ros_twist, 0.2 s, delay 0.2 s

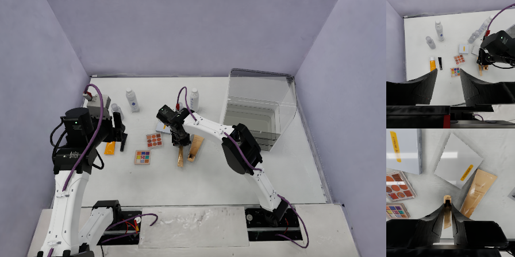R 315 50 31, 30 0 -95, -3 -100 -1, 15. L 274 278 262, 86 -17 -48, -17 -98 5, 60. Camera -156 15 940, 52 -2 -85, -2 -100 1

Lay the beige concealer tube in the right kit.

right_twist: {linear: {x: -0.002, y: -0.002, z: -0.010}, angular: {x: 0.00, y: -0.02, z: -0.01}}
right_gripper: {position: 0.008}
left_twist: {linear: {x: 0.001, y: 0.001, z: 0.003}, angular: {x: 0.00, y: 0.00, z: 0.00}}
left_gripper: {position: 0.060}
